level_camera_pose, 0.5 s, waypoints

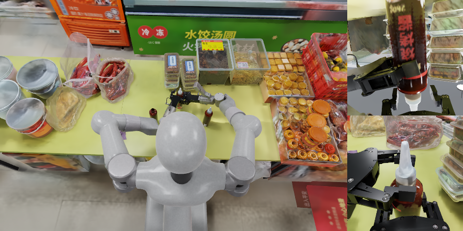R 56 1146 767, -94 25 24, 25 0 97, 49. L 48 1088 766, 36 8 93, -93 0 36, 57. Camera 1258, 1 88 48, 100 -1 0
R514787442406525524525500597049 L512772441536508593407500536057

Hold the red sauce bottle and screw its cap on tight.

R514787442406525525525500597032 L513770441513531594401500514058
